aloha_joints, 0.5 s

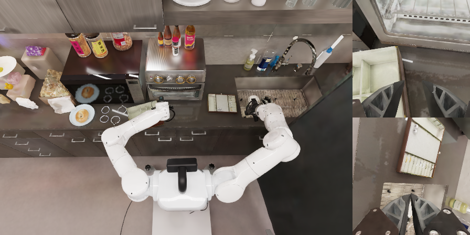R joints 57 -46 -104 -83 38 -24 13, 520 -463 134, 58 12 -81, 79 17 59, 0. L joints 10 -54 -4 -94 -132 19 74, 562 120 92, 58 8 -81, 12 -99 -2, 27. Camera -128 20 1253, 47 0 -88, -1 -100 -1
[0.179, -0.942, -0.061, -1.641, -2.307, 0.333, 1.286, 0.35, 0.998, -0.797, -1.807, -1.444, 0.655, -0.419, 0.235, 0.00]

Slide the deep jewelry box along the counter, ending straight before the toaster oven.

[0.192, -0.953, -0.052, -1.621, -2.307, 0.157, 1.365, 0.37, 0.998, -0.796, -1.807, -1.444, 0.655, -0.418, 0.235, 0.00]
